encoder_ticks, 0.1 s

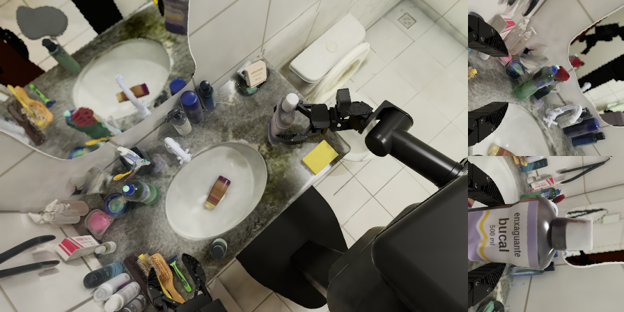R joints 25 -21 -1 -107 -20 -2 45, 369 -130 119, 62 77 -14, 76 -64 -16, 86. L joints 75 12 31 -154 -2 10 -12, 258 340 217, 88 -5 -46, -30 -83 -48, 72. Camera 252 142 912, 15 -14 -98, -65 -76 0
2333,1811,2040,836,1822,2022,2565,86,2903,2188,2404,301,2023,2160,1906,72

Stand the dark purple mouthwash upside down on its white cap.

2376,1826,2047,813,1679,2066,2582,45,2960,2242,2309,387,1801,2036,2097,72
